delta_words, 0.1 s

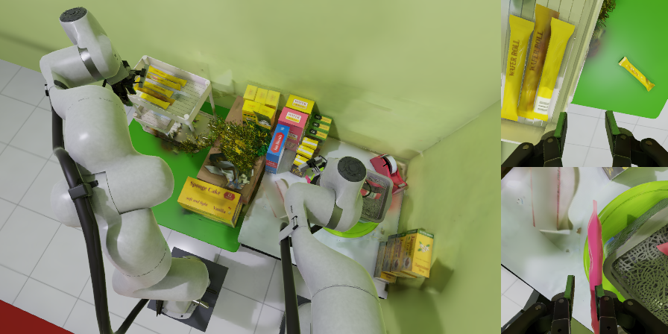R 236 924 226, -1 100 3, 88 0 47, 27. L -442 828 588, 1 100 -2, -8 -2 -100, 49. Camera 1134, 0 93 36, 100 0 0

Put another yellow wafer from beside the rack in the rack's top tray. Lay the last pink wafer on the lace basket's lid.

R right 46 up 14 near 1 tipnear 1 ccw 15 tipright 1 close 1 L left 11 down 21 near 55 tipaway 1 ccw 7 close 1
